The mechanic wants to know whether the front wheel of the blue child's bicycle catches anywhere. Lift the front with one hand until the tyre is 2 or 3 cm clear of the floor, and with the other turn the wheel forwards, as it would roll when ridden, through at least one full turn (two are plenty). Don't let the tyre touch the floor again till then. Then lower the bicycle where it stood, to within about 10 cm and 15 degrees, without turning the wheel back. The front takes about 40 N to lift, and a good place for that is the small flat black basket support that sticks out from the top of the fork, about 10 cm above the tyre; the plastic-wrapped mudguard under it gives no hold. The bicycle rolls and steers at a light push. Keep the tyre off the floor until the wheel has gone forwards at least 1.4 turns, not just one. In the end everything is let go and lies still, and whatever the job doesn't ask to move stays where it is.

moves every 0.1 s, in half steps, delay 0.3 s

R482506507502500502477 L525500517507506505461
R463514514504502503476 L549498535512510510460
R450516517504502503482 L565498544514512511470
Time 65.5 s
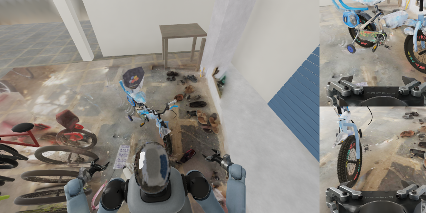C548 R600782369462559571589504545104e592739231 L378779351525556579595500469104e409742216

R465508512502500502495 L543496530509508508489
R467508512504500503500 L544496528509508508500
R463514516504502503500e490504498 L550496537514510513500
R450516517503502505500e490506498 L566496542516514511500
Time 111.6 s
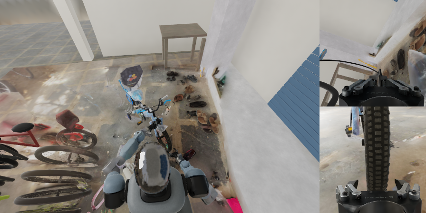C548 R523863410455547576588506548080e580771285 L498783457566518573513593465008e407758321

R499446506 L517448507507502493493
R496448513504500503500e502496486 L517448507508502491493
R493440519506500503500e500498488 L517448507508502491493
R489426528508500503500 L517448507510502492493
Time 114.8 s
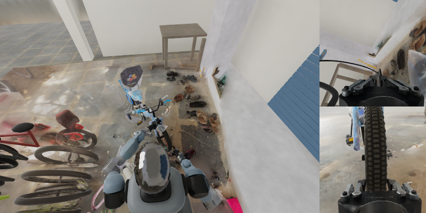C548 R524852411455544578588506548046e581770278 L498783457566518573513593465008e407758321

R489566506494498497500 L517448507510502492493
R488576508494498497500 L517448507508502491493
R490550508 L517448507507502493493
R487548516496500497500 L517450507507502493493
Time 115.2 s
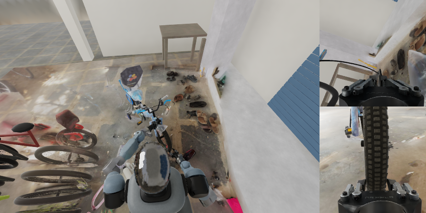C548 R524865410456548576588506548046e577772283 L498783457566518573513593465008e407758321

R481556525494500497500 L517450507507502493493
R478562533 L517448507507504493493
R483540525498500498500 L517448505507504493493
R491516515498500498511 L517448505508504491493
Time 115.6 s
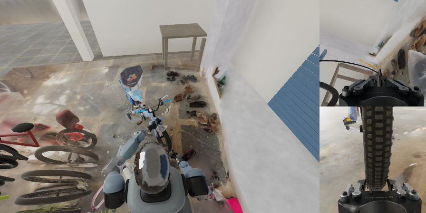C548 R522877411456551574588506548046e570774292 L498783457566518573513593465008e407758321

R496500509500500500511 L517450505508504491493
R505470495504500501531 L517448505507502493493
R514446478506500503526 L515446509507502493493
R521432471506500503517e571488431 L515444509507502493493
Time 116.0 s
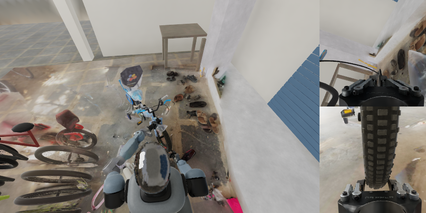C548 R519885415457553573588506548052e564775301 L498783457566518573513593465008e407758321

R513448482504500503505e554488457 L515444507507502493493
R498442487506496501500 L515440507509502494493
R498434487506498503500 L515438509510502492493
R508424489508500503500 L515436507510502492493
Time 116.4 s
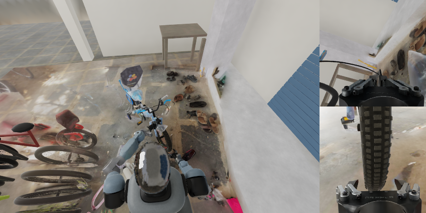C548 R523875412457551574588507547080e572774292 L499783457566518573513593465008e407758321

R507444495506500503500 L515436507510502492493
R500444502504500503500 L515436507510502492493
R499434508506500501500 L515438509508502491493
R500420512508500501500 L513440508507502493493
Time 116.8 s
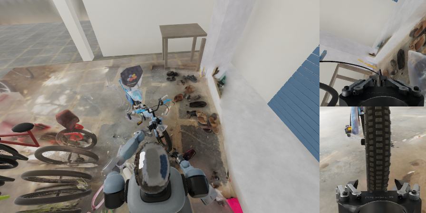C548 R523863410455547576588506548080e580771284 L499782457566518573513593465008e407758321

R499446506 L510444510509502494493
R496446513506500503500e503496484 L510444510509502494493
R491440519506500503500e500498488 L510444510509502494493
R489428527506502503500 L510444512509502494493
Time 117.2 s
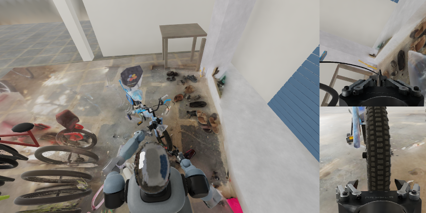C548 R523851412455544577587506548080e584769281 L499781456566518573514593465008e407758321

R491448519 L510444512509502494493
R491452525506500503500 L510448512509502494493
R486450534506500503500 L510452510509502494493
R484440544506500503500 L510454510507500493493
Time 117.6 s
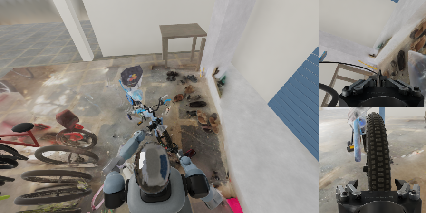C548 R521839416454541579588506548080e584769279 L499781456566518573513593465008e407758321

R486452534 L510454512507500493493
R486466532506500501484 L510456512507500493493
R485474530506500501484 L508456510507500493493
R485478528504500501488 L508458510507500493493
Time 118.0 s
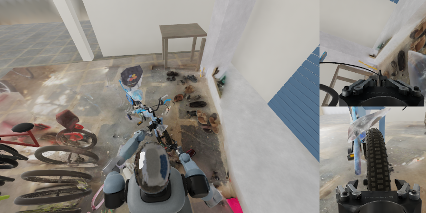C548 R518830422453538580587507548080e584769282 L499781456567518572513593465008e407758321

R488484522 L508458510507500493493
R491488519 L508460510507500493493
R491490515502500500500e485506505 L508460510507500493493
R492492511e485506503 L508460510507500493493
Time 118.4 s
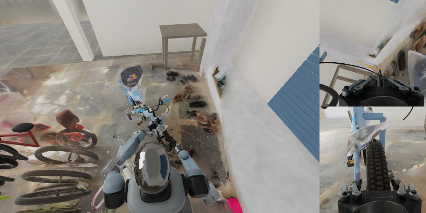C548 R516825427453536581587506548065e582770285 L499781456566518573513593465008e407758321

R496494509 L510462510507502493493
R498492510 L510462510507502493493
R496492509502500502500 L508462510507500493493
R494492509 L508460510507500493493
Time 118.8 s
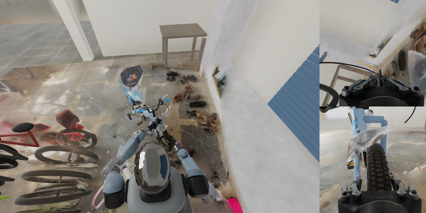C548 R514823430453535581587506548064e580771287 L499781456567517573513593465008e407758321

R497496508 L508460510507500493493
R499496504 L508460510507500493493
L508460510507500493493
L510460510507500493493
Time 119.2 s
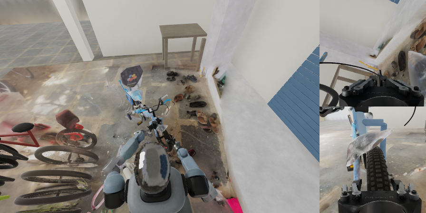C548 R513822432452534581587507548064e580771288 L499781457567517572514593466007e407758321

L511460508507500495493
L509462508507500495493
L509460508505500493494
L509460508505500493494
L509460508505500493494
R502502500500494502477 L509460508507500495494
R504502501497488504477 L509460508507500495494
R518518479496490499486 L509460508507502493494
R524532456494496497500 L511458508507502493494
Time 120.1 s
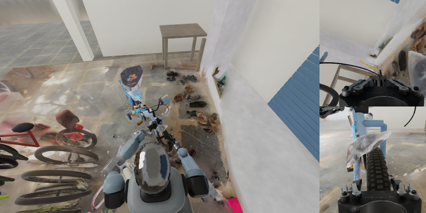C548 R513821432452534581587507549061e580771288 L499781457567517573514593466007e407758321

R531544441494500497500 L508460510505500493494
R529552442494500497500 L508458510505500495494
R524558447492498497506 L508458510507500495494
R521560449492498497500 L508458510507500493494
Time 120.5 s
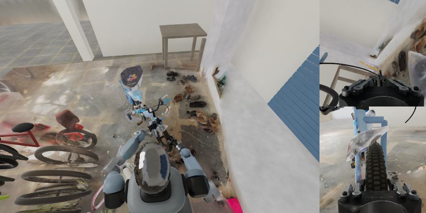C548 R517824428448536578585508553049e584769287 L500782456567517572514593466007e407758321

R515544464 L508458510507500493493
R510552467494500497500 L508458510507500493493
R506558469497502495500 L508458510507500493493
R507576461493504495500e475510481 L508458510507500493493
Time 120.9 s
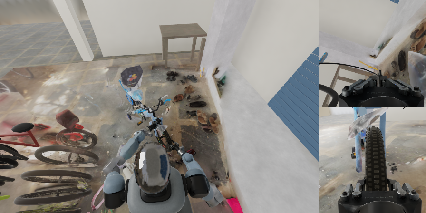C548 R522834419449539576585509553048e586768281 L500782456567517573514593466007e407758321

R504558468492502497500e478508484 L508456510507500493493
R494554475494506497500 L510454510507500493493
R488562477497508495500 L510454510507500493493
R483578471495510495500 L511454508507502493493
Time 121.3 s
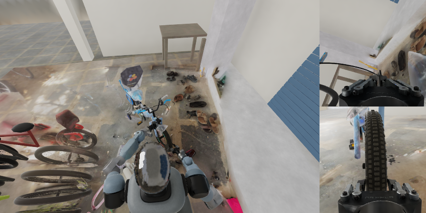C548 R524844413451543576586507551047e584769279 L499782456567517573514593466007e407758321

R484554477494504497500 L513452506507502493493
R475552483494506499500 L513452508507502493493
R468562488495510495500 L515452509507502493493
R462570485495512495500 L515452509507502493493
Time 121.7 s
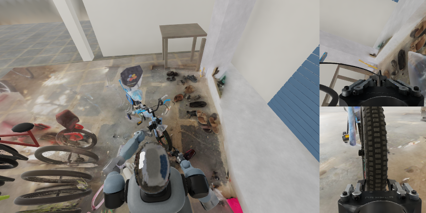C548 R525855410458546579589505545046e578771278 L499782457566517573513593466007e407758321

R455554488496514497500 L515452509507502493493
R451544487496516497500 L515452509507502493493
R453528488498506500500e479506517 L515452509507502493493
R457516488e507500519 L515452509507502493493
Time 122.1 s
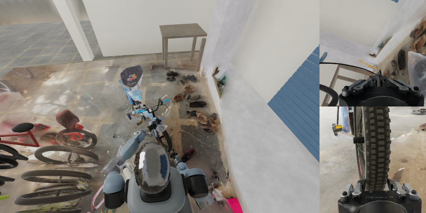C548 R524867410469549581594502535047e570774279 L499783457566517573513593466007e407758321

R465510490498488502514 L519450507507502493493
R473506491497484504512 L521448508508502491493
R487500481499480506530 L521444508508502491493
R505494474499480506523 L521440508508502491493
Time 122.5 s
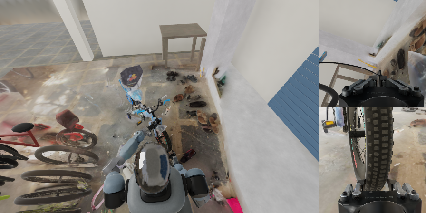C548 R522871410476550583596500528050e567775282 L498783457566518573513593465008e407758321

R518486456497490504516e553482475 L521436508508502491493
R528474446500498500505e553478455 L521432506507502493493
R515462440 L521432506509504494493
R514456446 L519432505510504492493
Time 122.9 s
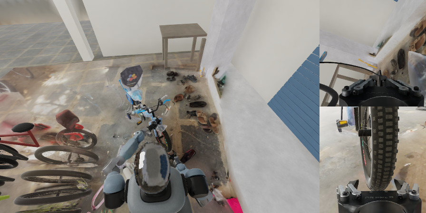C548 R522871406465550579592504539080e573773281 L498783457566518573513593465008e407758321

R512464470 L517438507510504492493
R508466477 L513442508510502492493
R506464479 L510444510509502494493
R510466479 L510444510509502494493
